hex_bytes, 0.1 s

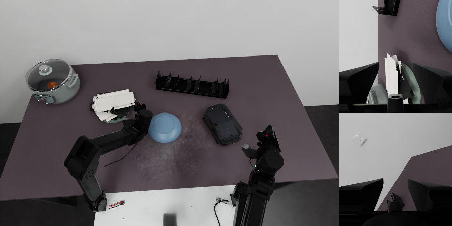R 418 712 337, 44 5 90, 56 76 -32, 44. L -149 867 533, -11 48 87, 14 88 -46, 59. Camera 986, 0 86 51, 100 1 0

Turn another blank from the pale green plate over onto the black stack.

80080080080080080095E7607EC8617FC7D38076E8
